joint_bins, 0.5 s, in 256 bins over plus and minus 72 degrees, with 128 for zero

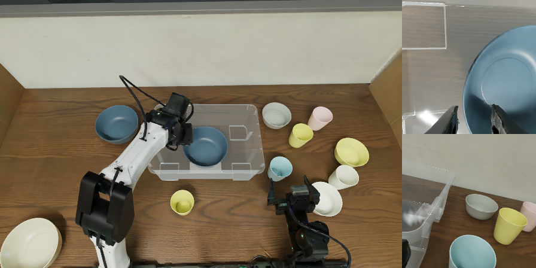R joints 0 0 1 -4 0 -14, 245 -255 182, 100 -1 -8, 1 -97 23, 93. L joints -23 113 94 -50 2 -23, 425 67 127, 32 -17 -93, -3 -98 17, 28. Camera 21 20 883, 49 -2 -87, -3 -100 1

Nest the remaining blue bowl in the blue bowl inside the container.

128 128 128 128 128 128 255 142 129 142 113 124 119 103
